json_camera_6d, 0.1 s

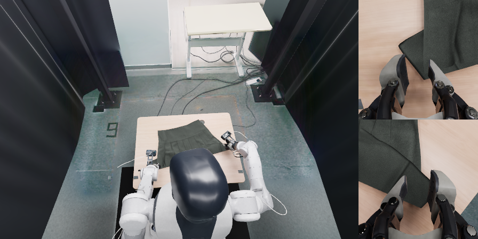R 351 185 1473, -41 -4 91, 77 -55 33, 30. L -178 323 1396, 1 -3 100, 100 0 -1, 30. Camera 1390, -1 -53 -85
{"right": {"position": [0.351, 0.185, 1.473], "rotation": [-0.486, -0.834, -0.260, 0.769, -0.550, 0.326], "gripper": 0.030}, "left": {"position": [-0.178, 0.323, 1.396], "rotation": [0.003, -0.999, -0.034, 1.000, 0.003, -0.006], "gripper": 0.030}}

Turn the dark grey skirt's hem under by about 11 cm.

{"right": {"position": [0.349, 0.186, 1.473], "rotation": [-0.486, -0.834, -0.261, 0.767, -0.550, 0.330], "gripper": 0.031}, "left": {"position": [-0.175, 0.323, 1.395], "rotation": [0.006, -0.999, -0.034, 1.000, 0.006, -0.014], "gripper": 0.030}}
